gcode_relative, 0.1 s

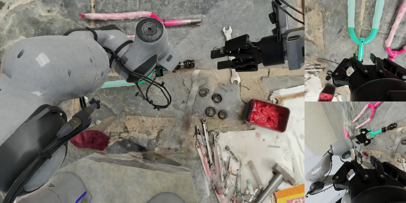R 502 -245 342, -18 87 -46, -25 -49 -83, 56. L 522 -57 97, -1 0 -100, 96 29 -1, 62. Camera 325 -149 993, 5 10 -99, 17 -98 -9

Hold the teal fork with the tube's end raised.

T1 G91 G1 X1.4 Y1.0 Z-0.9 A0.2 B0.1 C0.2 S55.9
T2 G91 G1 X0.1 Y-0.2 Z-3.0 A0.0 B0.0 C0.0 S61.9
